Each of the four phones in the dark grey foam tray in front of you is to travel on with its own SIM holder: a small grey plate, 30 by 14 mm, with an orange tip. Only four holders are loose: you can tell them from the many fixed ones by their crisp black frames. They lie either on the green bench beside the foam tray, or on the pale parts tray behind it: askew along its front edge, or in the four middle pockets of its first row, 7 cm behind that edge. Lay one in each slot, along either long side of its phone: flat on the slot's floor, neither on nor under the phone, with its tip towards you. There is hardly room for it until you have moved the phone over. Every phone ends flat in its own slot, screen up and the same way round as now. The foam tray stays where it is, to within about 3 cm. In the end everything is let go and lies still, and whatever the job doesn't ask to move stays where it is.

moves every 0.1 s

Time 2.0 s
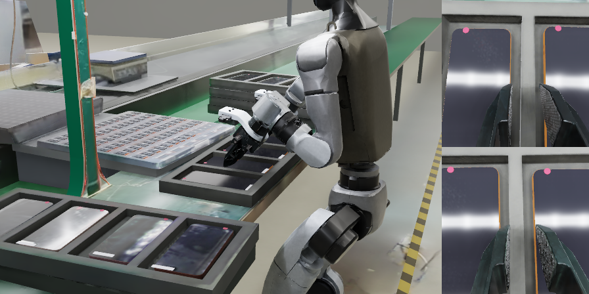C516 R523599608446580525542500591023e584577597 L499599553444579524541501591025e546579515

R498498498 L500499502
R499499499
hold
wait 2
R498506500 L498506501
R496513500 L496513501
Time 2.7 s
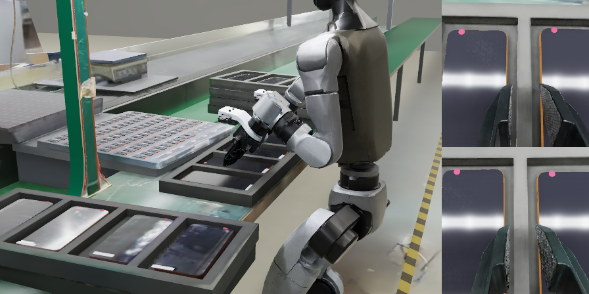C516 R522599607444579524541502591023e584577598 L499599554444579526541500591025e546579515

R498516501 L497516499
R500516502 L498515498e499494481
R501512501e508497509 L499512499e496494481
R501510502e506497508 L500510500
R501507500 L500506501
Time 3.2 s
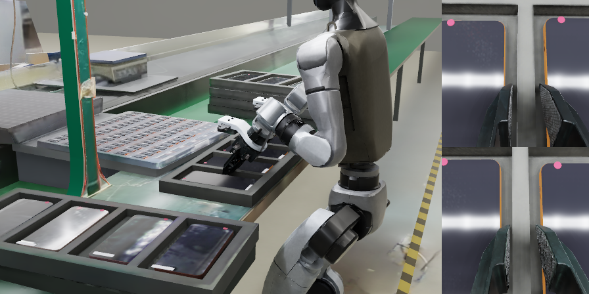C516 R522604607444579525541501591023e587576600 L498604554444579526542500591025e547577510

R501504500 L499503498
R502502501500501499535 L500502498499500500534
R502502501500501499535 L500501498499501500534
R502503499499500499522 L500502498499501499522
R502503500500500498506 L501503498499500498506
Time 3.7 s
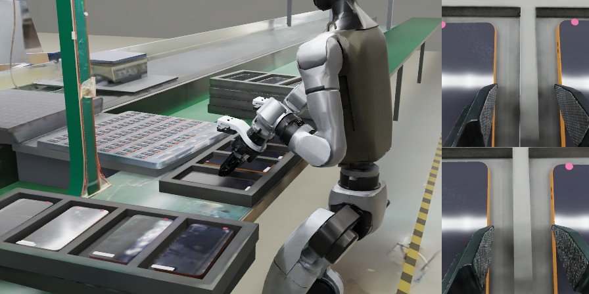C516 R522604607444579526542500591055e587576600 L498604554443578525541501591056e546577509

R502502499 L502502499
R502501499 L502501499
R502495499 L501494499e494499498
R502488499 L501487499e490499499
R501489499 L500480503499507498465
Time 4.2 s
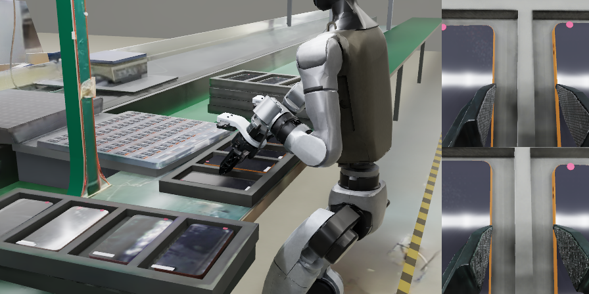C516 R522602606445580524541500591058e586577599 L498601554444579525543501590052e541575509

R500493501e500498508 L497476504498512496464
R501498504e504497510 L495484511495525492477
L495495515492534487495e412430463
R500500498 L496502517489538485500e415415477
L497506518488536484500
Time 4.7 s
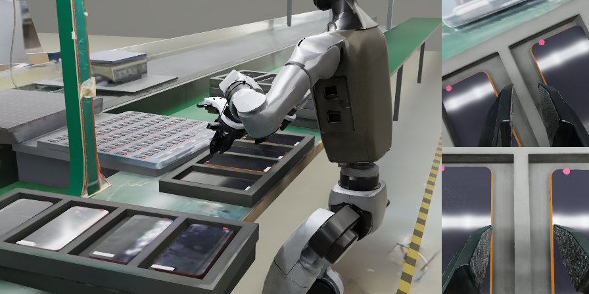C516 R522601607445580525541500591058e585576601 L493594561466587537579505561023e512555503

L501508521488537484500
L494507513483539489500
L488505509481539495500
L481503506480537500500
R500494503500496501500 L477502507481536504500
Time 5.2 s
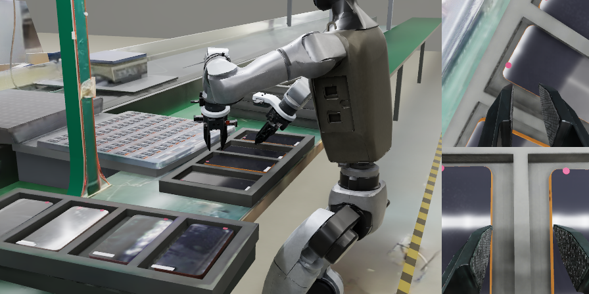C516 R522601607445580525541500591058e586575602 L492595571501596526600499501023e499543522

R501487505501493503500 L479504510482538504500
R501482508501488504500e509487528 L479503512483539506500
R501481510501486505500e512483532 L478501513484540508500
R502484514500481506500 L477498515487540510500
R502486515499477507500 L476495518489541511500
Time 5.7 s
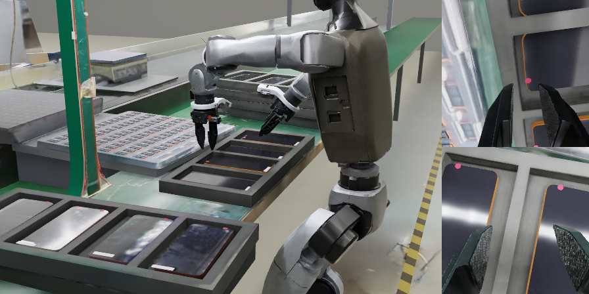C516 R524595610437577510518502598058e590569613 L488597578504600500581497441023e497533539

R503487522501476506500 L474493520491540514500
R502486522501475504500 L474491522492541515500
R501485524500475503500 L475490524495541517500
R501486524501475501500 L475489525497541517500e506500514
R501488522501475498500 L476488526499541518500e504500509
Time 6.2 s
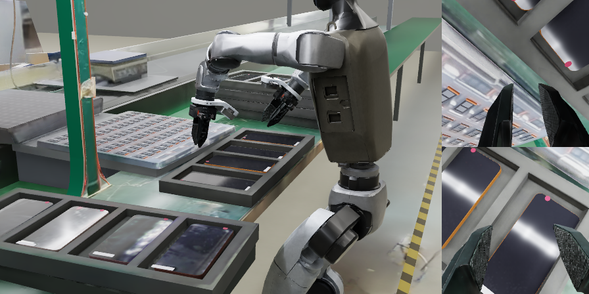C516 R527591618438576484478503598058e597552626 L481597586482598491529496404023e500532549

R502489522502475496500 L477488527500541518500
R504490523504476493500 L478487529503542518500
R506491525506476491500 L479487530505542518500
R507492524508477490500 L479487529507541517500
R508494525510478489500 L480487528508540516500
